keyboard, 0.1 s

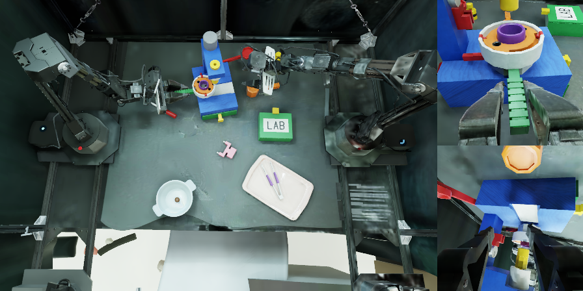R 100 863 494, -71 67 20, -9 20 -98, 42. L -106 899 452, 95 25 18, 19 0 -98, 16. Camera 983, 1 96 27, 100 -1 0

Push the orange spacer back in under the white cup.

R> d6 f2 w4 l1 x1 L> x16
